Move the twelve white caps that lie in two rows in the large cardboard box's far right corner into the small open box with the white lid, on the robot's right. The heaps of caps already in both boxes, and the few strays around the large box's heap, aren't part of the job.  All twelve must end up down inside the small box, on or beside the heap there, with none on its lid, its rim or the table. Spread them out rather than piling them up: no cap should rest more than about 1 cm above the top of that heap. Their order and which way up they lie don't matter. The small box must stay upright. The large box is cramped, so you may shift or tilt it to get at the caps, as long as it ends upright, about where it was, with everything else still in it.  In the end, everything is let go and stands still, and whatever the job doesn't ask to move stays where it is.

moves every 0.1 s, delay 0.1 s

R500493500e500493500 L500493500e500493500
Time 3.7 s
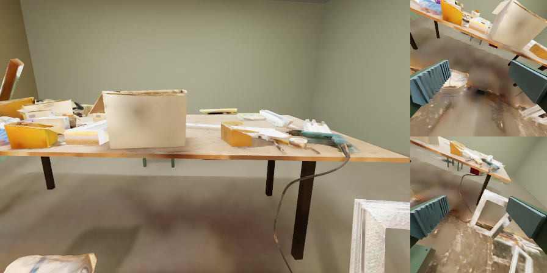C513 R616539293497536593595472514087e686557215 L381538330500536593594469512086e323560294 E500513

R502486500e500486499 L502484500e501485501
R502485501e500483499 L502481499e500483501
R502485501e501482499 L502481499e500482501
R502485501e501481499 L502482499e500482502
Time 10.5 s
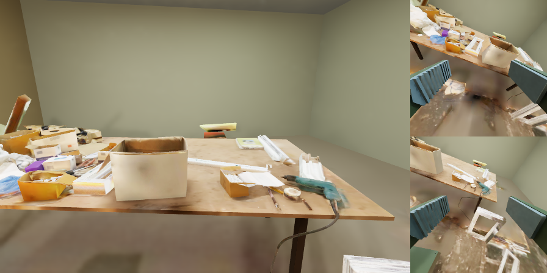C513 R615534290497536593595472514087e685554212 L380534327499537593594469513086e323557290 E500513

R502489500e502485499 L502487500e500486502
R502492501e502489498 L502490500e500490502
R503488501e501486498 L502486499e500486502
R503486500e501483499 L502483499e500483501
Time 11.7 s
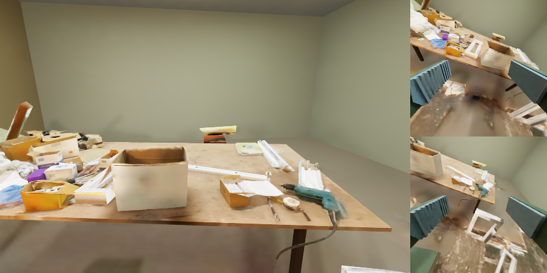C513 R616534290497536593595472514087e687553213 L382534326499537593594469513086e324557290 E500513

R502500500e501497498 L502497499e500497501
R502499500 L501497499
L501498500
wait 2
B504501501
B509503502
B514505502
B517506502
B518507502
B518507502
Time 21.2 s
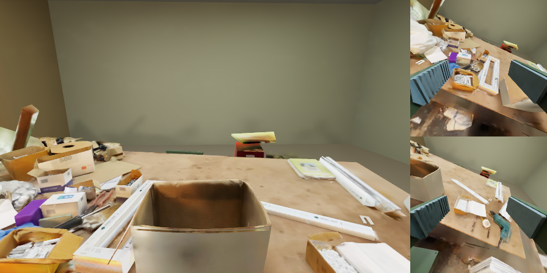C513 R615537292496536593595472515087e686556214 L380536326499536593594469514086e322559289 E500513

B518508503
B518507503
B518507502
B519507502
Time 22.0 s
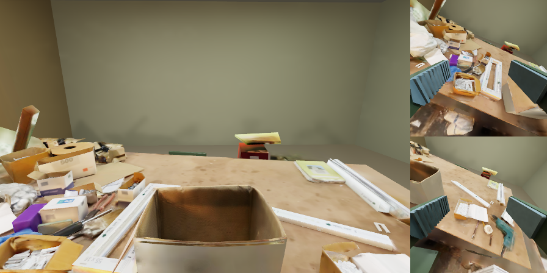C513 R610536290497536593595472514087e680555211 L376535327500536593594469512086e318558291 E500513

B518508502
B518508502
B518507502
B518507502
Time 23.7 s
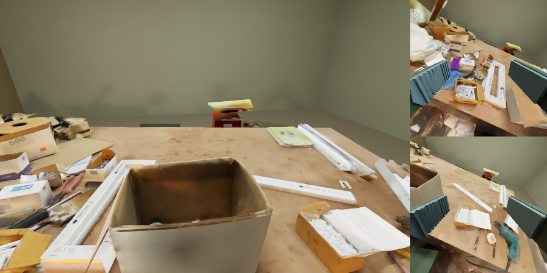C523 R605535307482536592591472529087e687554241 L367535304484536592591469528086e316557259 E489526

E487560
E499513
hold
hold
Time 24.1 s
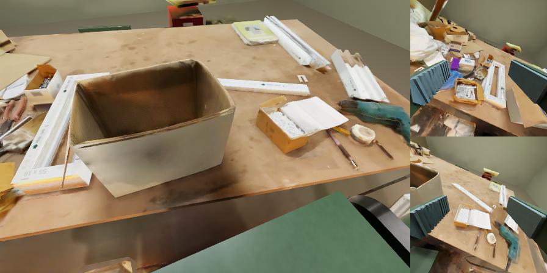C549 R592527324464536586584472546087e685546276 L359527275467536587584469545086e318549221 E479549

R498500501500498498460
R496500501500496497460
R490500503500491494460
R486500504500487490460
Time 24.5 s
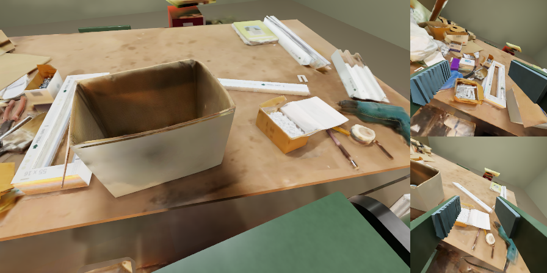C549 R591527324462537585581468550045e685546277 L359527275467536587584469545086e318549221 E479549

R480501505499483487462
R475501507499479484480
R473501508499477482500
R472501508498476481500
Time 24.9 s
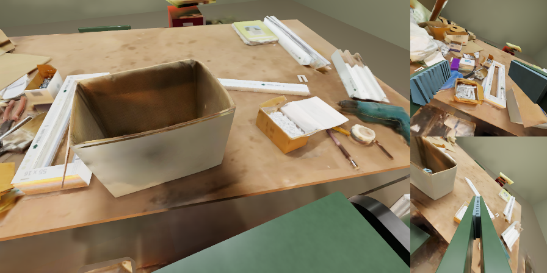C549 R581527327449547572554452569000e684542281 L359527275467536587584469545086e318549220 E479549

R471502509498476481500
R470502509498476482500
R469503509498476481500
R469503509498476481500
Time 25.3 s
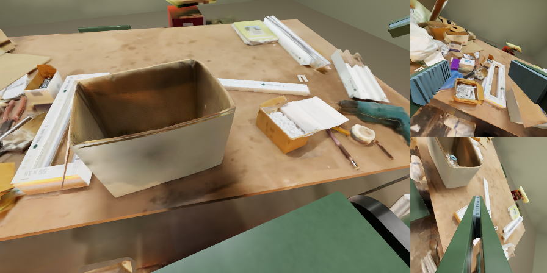C549 R568528330441563551509443582000e680526283 L359527275467536587584469545086e318549220 E479549

R469503509498477481500
R469502510499477481500
R468502510499477481500
R468503510499477481500
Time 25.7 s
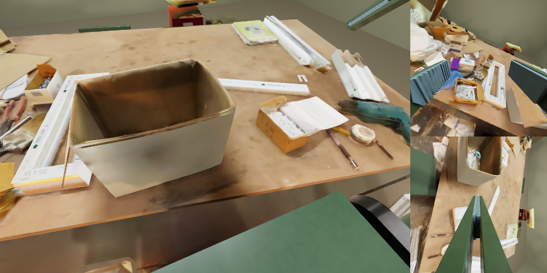C549 R555528333447579530464447576000e667503291 L359527275467536587584469545086e318549220 E479549

R467503510499477481500
R466502510498477482500
R466503510498477482500
R466503510499477481500
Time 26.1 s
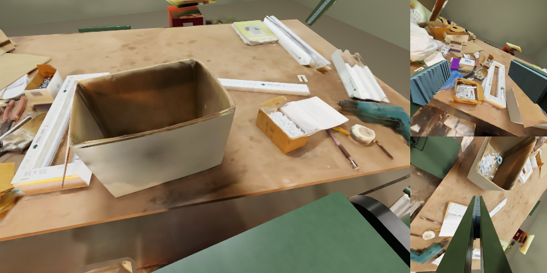C549 R541528338464592514426462556000e644484305 L359527275467536587584469545086e318549220 E479549

R467506510500477481500
R467508510499477481500
R468509511499477482500
R468512510499476482500
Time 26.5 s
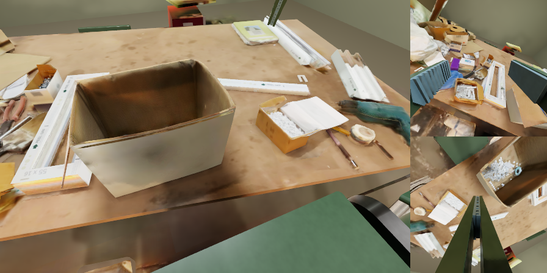C549 R527531342488599505404487525000e615475317 L359527275467536587584469545086e318549220 E479549

R467514511500477481500
R467515511500478482500
R464518511499478483500
R462521512500479483500
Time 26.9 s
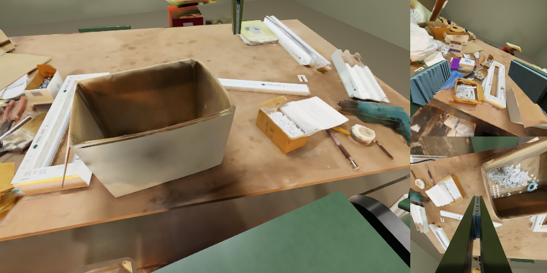C549 R513536347513599506402514490000e584475325 L360527275467536587584469545086e318549220 E479549

R461524512500484486500
R459526511500487490500
R464525508500492494500
R471523506
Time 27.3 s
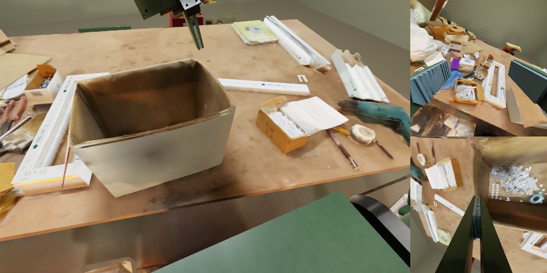C549 R496546352529595511411531467000e557483327 L360527275467536587584469545086e318549220 E479549

R479520504
R485517503
R490511501
R494507500
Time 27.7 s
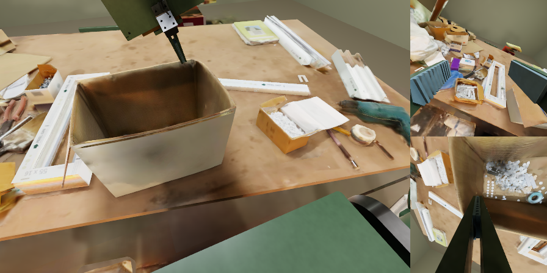C549 R489554354530595511411532467000e547488329 L360527275467536587584469545086e318549220 E479549

R498503501
hold
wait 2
R500504500500499499500
R500508500501498499500
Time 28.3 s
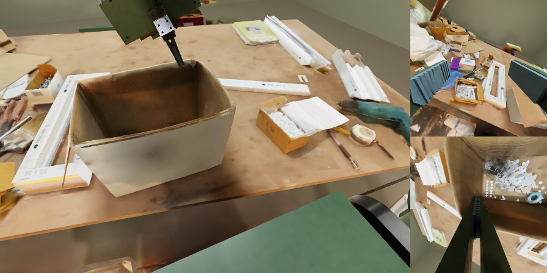C549 R488556354531595511412533467000e546490329 L360527275467536587584469545086e318549220 E479549

R500517501503497498500
R500524502504495496500
R500535505504493495500
R500543507505492495500
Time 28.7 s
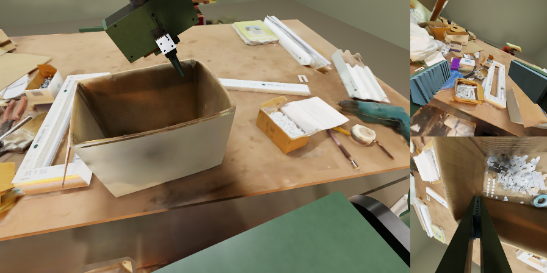C549 R488564355534592518415538463000e544491330 L360527275467536587584469545086e318549220 E479549

R500548508505492495500
R499551509505493495500
R500553512504495496500
R500554514502496497500e489531519
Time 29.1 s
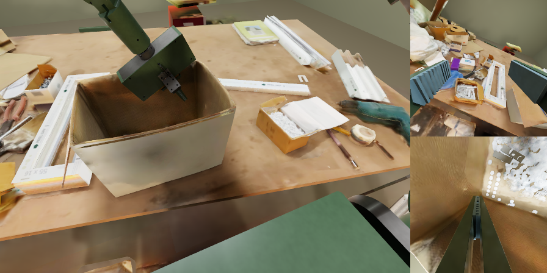C549 R487586359538588529423547457000e539498333 L360527275467536587584469545086e318549220 E479549

R501550516501497498500e492533520
R501547517
R502539512500499499500
R503531508
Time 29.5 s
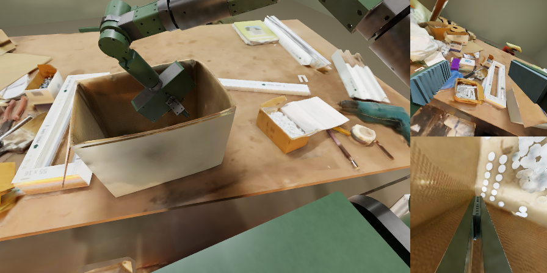C549 R488607366539586532425550456000e536510340 L360527275467536587584469545086e318549220 E479549

R503524504
R503519502
R502513501e502513508
R501507501e503511508
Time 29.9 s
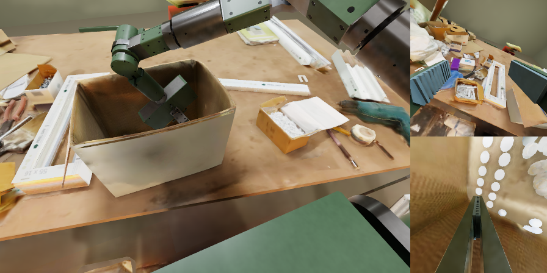C549 R488616368539586532426550455000e535516342 L360527275467536587584469545086e318549220 E479549

R500503500
hold
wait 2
R502503502
R504507504500502501500
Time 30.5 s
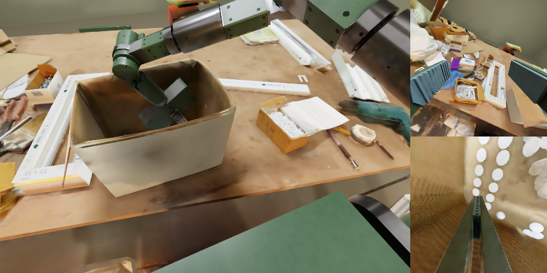C549 R488618368539586532426550455000e535519344 L360527275467536587584469545086e318549220 E479549

R503506503
R501505501
R500504500
R500504500
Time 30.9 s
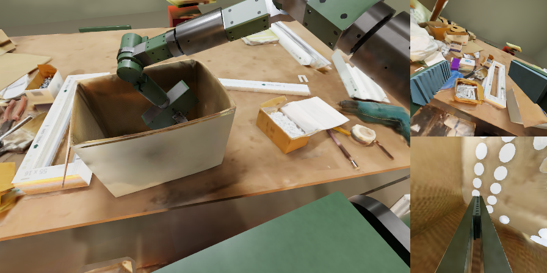C549 R490621369539587531425549456000e536521345 L360527275467536587584469545086e318549220 E479549

R500503500e502508505
R499501499e502508505
R497500498
R495500497499499501500
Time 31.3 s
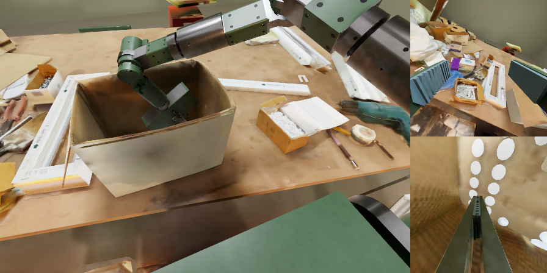C549 R489622369539587532425549456000e536523347 L360527275467536587584469545086e318549220 E479549

R494499497498499502500
R493499496498500503500
R492500495498500503500
R491500495497499503500
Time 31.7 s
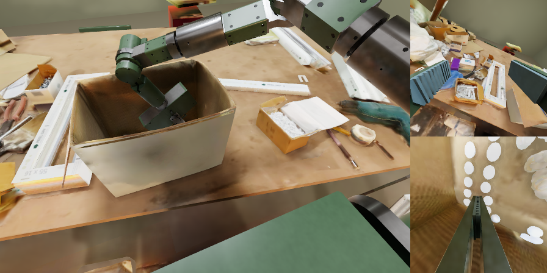C549 R487622368536588530424546455000e536523347 L360527275467536587584469545086e318549220 E479549

R491499495497499503500e504506505
R492499495497500503500e504506505
R493501495497500503500
R492500496498500503500
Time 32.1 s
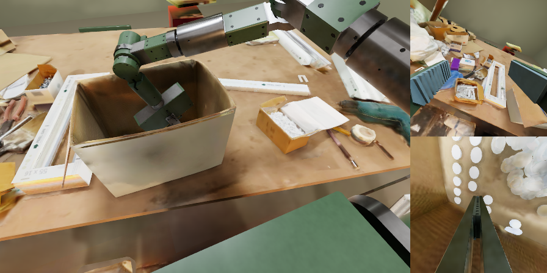C549 R483622365531591526422541452000e537525348 L360527275467536587584469545086e318549220 E479549

R493500496498500502500
R495500496498500502500
R498499498
hold
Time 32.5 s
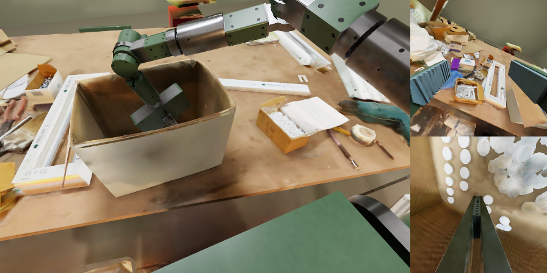C549 R480622364529593524421537452000e537525348 L360527275467536587584469545086e318549220 E479549

R501494501
R502489502
R504491502502500498500
R506495502503500497500
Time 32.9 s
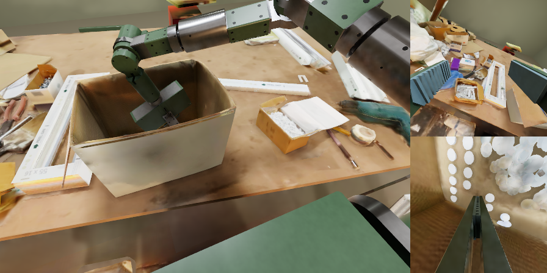C549 R481620364529593523421537452000e538524348 L360527275467536587584469545086e318549220 E479549

R512496505505501493500e494503498
R517496507508502490500e489504495
R519497507509502489500
R520496508508502489500
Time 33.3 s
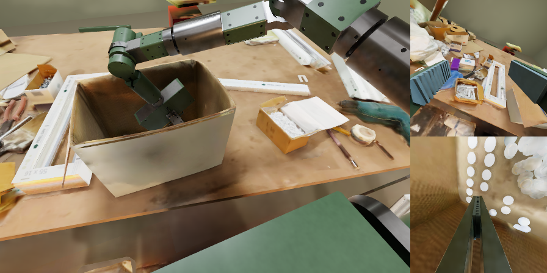C549 R487618367539586531425550457000e536524347 L360527275467536587584469545086e318549220 E479549

R517497507506501492500
R514499506504501495500
R509502505
R506505505e505508507
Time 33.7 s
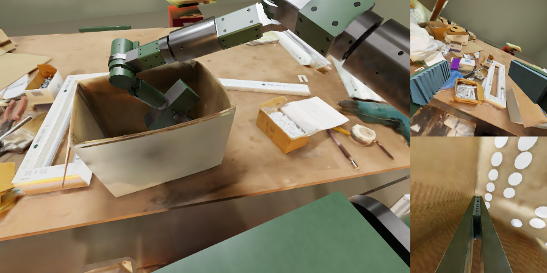C549 R494617370549579537430561463000e533524345 L360527275467536587584469545086e318549220 E479549

R503506504e505510507
R502505502
R501502500
hold
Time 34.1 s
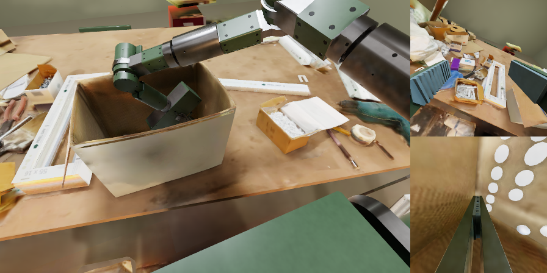C549 R495619371549579537430561463000e534527347 L360527275467536587584469545086e318549220 E479549

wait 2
R501502501500501500500
R501505501499502500500
R501505500
R501505500
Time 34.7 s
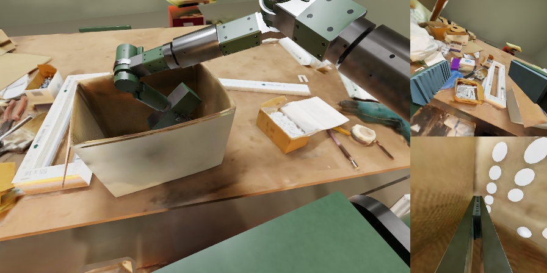C549 R495621371550579536429561464000e534528347 L360527275467536587584469545086e318549220 E479549

R499503500
R499501500500500501500
R498500499499501502500e506504505
R496499498498501503500e506505506
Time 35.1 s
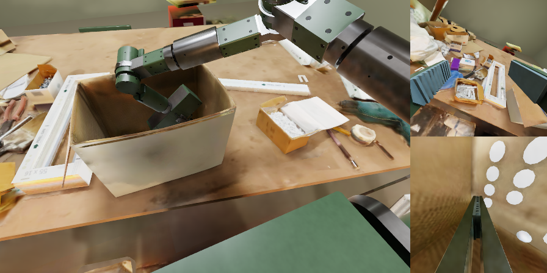C549 R495622371549580535429560464000e534529348 L360527275467536587584469545086e318549220 E479549

R494499496498501505500
R493499497498501505500
R492499497497501505500
R492499495496500506500
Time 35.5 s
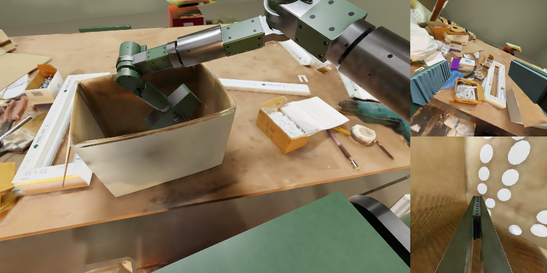C549 R492622369545584532425554463000e537530350 L360527275467536587584469545086e318549220 E479549

R491500495496500506500
R491500496497501506500
R491500496497501506500
R491500495497500506500
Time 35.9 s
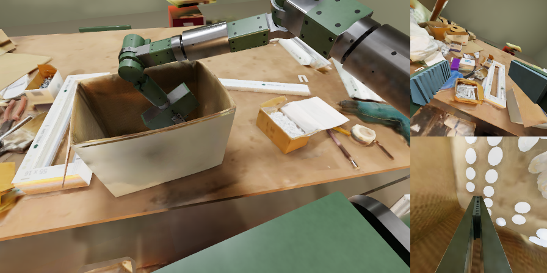C549 R489622367537589527420545461000e540530351 L360527275467536587584469545086e318549220 E479549

R491500495497500504500
R491500496497500503500
R493500497498500503500
R494500497
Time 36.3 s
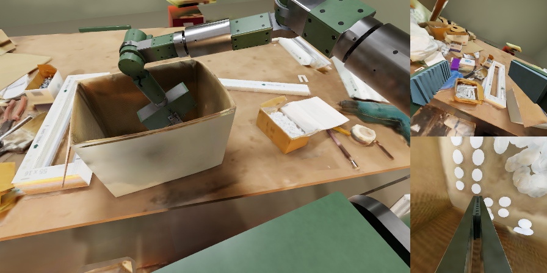C549 R485622366531592523417538460000e541530352 L360527275467536587584469545086e318549220 E479549

R497499498
hold
R501494501
R503489502
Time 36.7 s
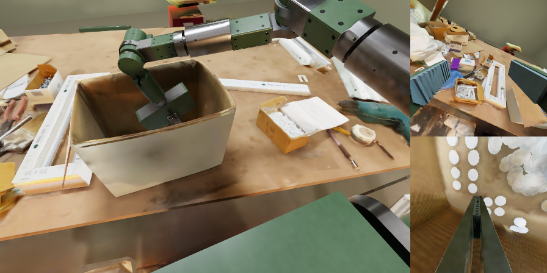C549 R484622365530593523416537460000e541530352 L360527275467536587584469545086e318549220 E479549

R502493501
R501498500
hold
hold
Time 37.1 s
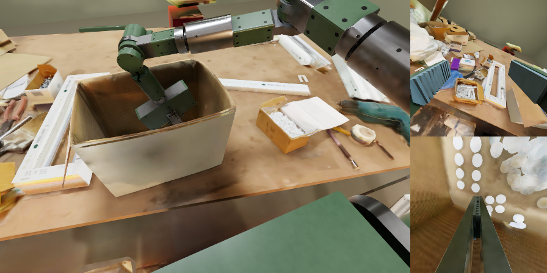C549 R484620365530593523416537460000e542528352 L360527275467536587584469545086e318549220 E479549

hold
R498495500499500501537
R497491499499500501537
R497492499500499502523
R495494499499499503500
R493498499496498510500
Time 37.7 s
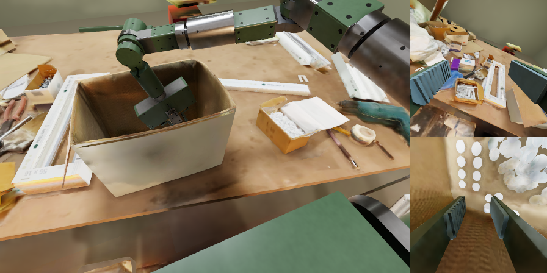C549 R483617365528593522416535459037e544527353 L360527275467536587584469545086e318549220 E479549

R491501498494497517500
R492499499494498517500
R493498499494498516500
R495499499496498511500
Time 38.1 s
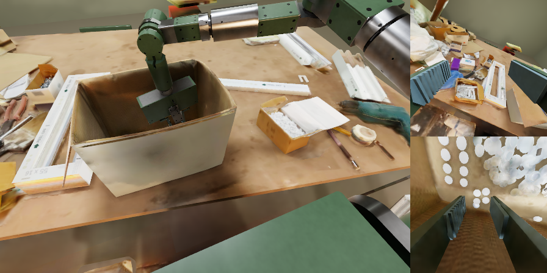C549 R479616364505599515412512453037e555527358 L360527275467536587584469545086e318549220 E479549

R498500499497499507500
R499502500498500504500
R501504502
R501505502
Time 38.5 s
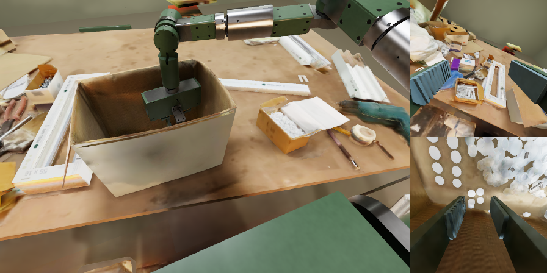C549 R478617363496599510412501452037e563529361 L360527275467536587584469545086e318549220 E479549

R501506501
R501503501
hold
hold
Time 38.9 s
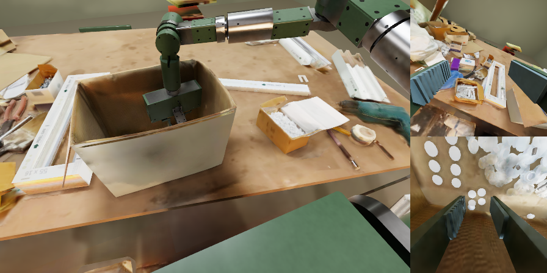C549 R478619364496599510412501452037e563530361 L360527275467536587584469545086e318549220 E479549

hold
R501505501501500499500
R501509502
R501507501
R500504500
R500502499498500499500
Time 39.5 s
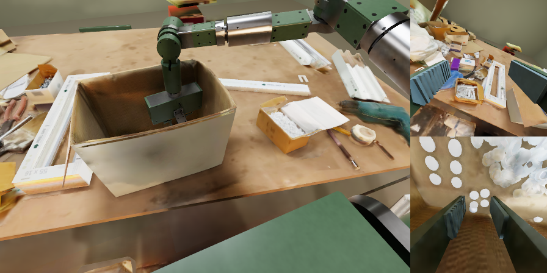C549 R479621365496599511412502452037e563531362 L360527275467536587584469545086e318549220 E479549

R501501498497500498500
R502501497496500498500
R502501496496500498500
R501502498
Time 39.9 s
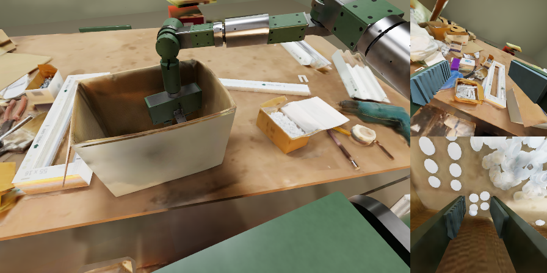C549 R479622364499600506412502452037e562533362 L360527275467536587584469545086e318549220 E479549

R500503500
R500502500
hold
hold
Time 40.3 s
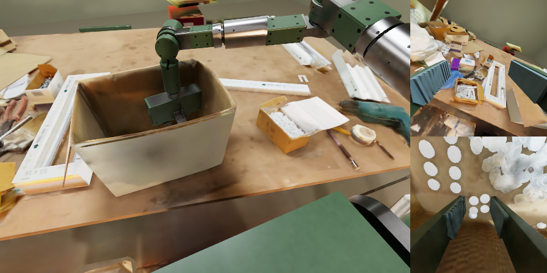C549 R479623363499600505412502452037e561534362 L360527275467536587584469545086e318549220 E479549

hold
R500500500500500500485
R500500500500500500485
R500500500500500500495
hold
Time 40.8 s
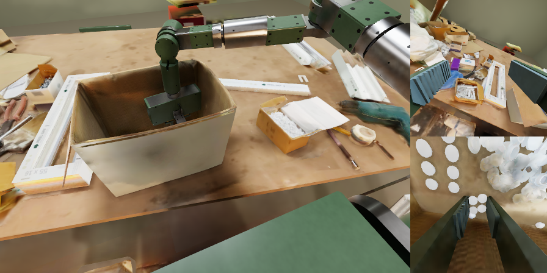C549 R479623363499600505412501452025e561534362 L360527275467536587584469545086e318549220 E479549

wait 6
R499494499
R499489498
R498478495498500500500
R497466494
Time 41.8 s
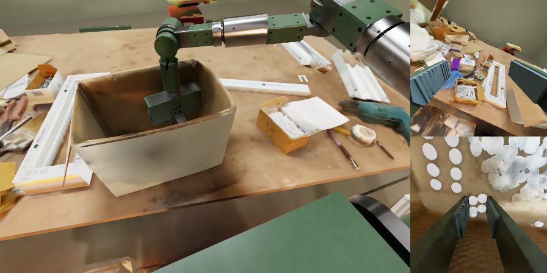C549 R479620363500600505412502452025e561532361 L360527275467536587584469545086e318549220 E479549

R497454494498500500500
R497445493497500500500
R498441492
R499439492499500500500
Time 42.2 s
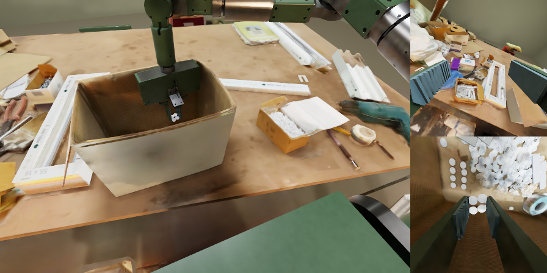C549 R478600360500600501412500452025e562523359 L360527275467536587584469545086e318549220 E479549

R508441491
R517444489
R527446488e526464488
R534450489e533466488
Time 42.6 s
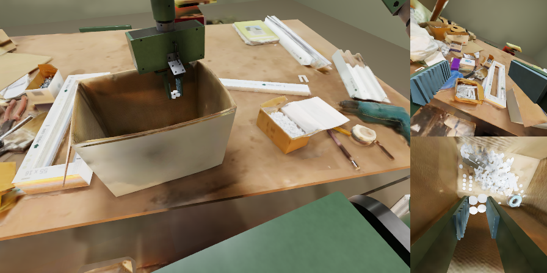C549 R483576355500600500413500451025e566510354 L360527275467536587584469545086e318549220 E479549

R541456492
R546462495
R549473498
R550483500
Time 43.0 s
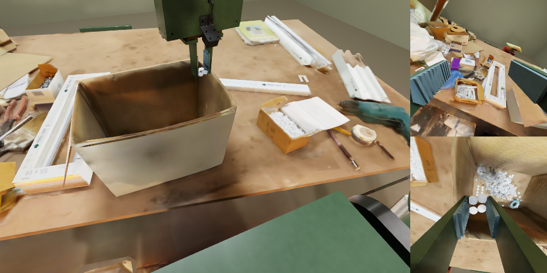C549 R502559352500600500413500452025e583501350 L360527275467536587584469545086e318549220 E479549

R553498502
R556511504
R556519505
R555524506
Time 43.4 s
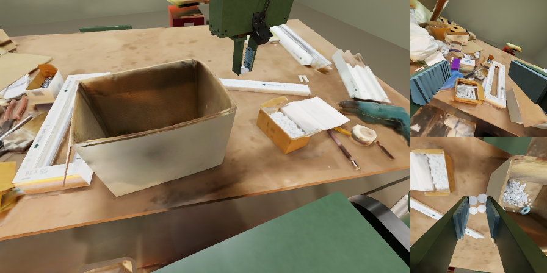C549 R525560352501600500413501452025e606502349 L360527275467536587584469545086e318549220 E479549

R553528504
R552530501e554517486
R549534498e550518484
R547538496
